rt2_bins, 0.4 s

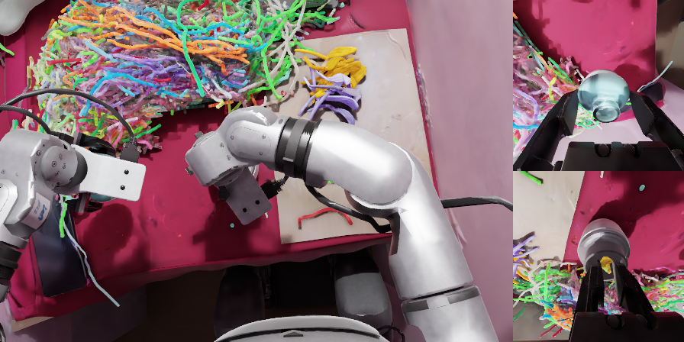R 264 79 89, 14 8 -99, -44 90 1, 15. L 253 257 133, -1 1 -100, -96 29 1, 67. Camera 156 -17 718, 14 8 -99, -10 -99 -10

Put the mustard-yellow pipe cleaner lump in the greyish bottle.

0 128 128 122 128 128 128 255 128 128 128 128 128 128 80
